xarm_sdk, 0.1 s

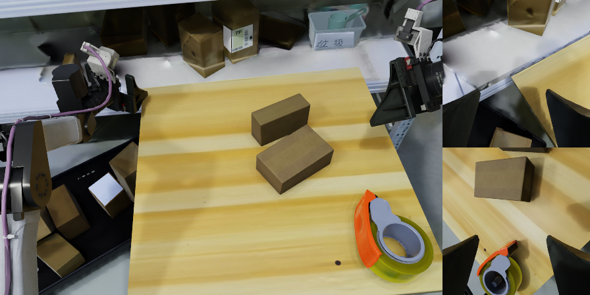R 462 -258 263, 24 71 -66, 58 -65 -49, 87. L 669 309 133, 88 -40 -23, -41 -91 1, 85. Camera -2 -3 794, 59 8 -81, 5 -100 -6
right.set_servo_cartesian([461.5, -258.0, 263.0, -143.6, -34.5, 19.2])
right.set_gripper_position(847)
left.set_servo_cartesian([669.5, 308.6, 132.6, 177.6, -76.5, -22.1])
left.set_gripper_position(833)

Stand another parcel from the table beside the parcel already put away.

right.set_servo_cartesian([461.6, -258.0, 262.7, -143.5, -34.5, 19.2])
right.set_gripper_position(850)
left.set_servo_cartesian([651.2, 269.1, 161.7, 183.7, -76.7, -35.2])
left.set_gripper_position(846)
